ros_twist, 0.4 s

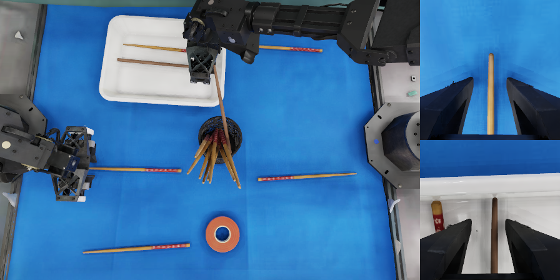R 199 14 15, 0 0 -100, -100 7 0, 28. L -65 268 12, -1 -1 -100, 100 -1 -1, 28. Camera -133 2 665, 21 -1 -98, 2 -100 2

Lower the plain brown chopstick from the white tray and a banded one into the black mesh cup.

right_twist: {linear: {x: -0.005, y: 0.000, z: 0.002}, angular: {x: 0.00, y: 0.00, z: 0.00}}
right_gripper: {position: 0.014}
left_twist: {linear: {x: -0.001, y: -0.002, z: 0.005}, angular: {x: -0.01, y: 0.01, z: -0.02}}
left_gripper: {position: 0.014}
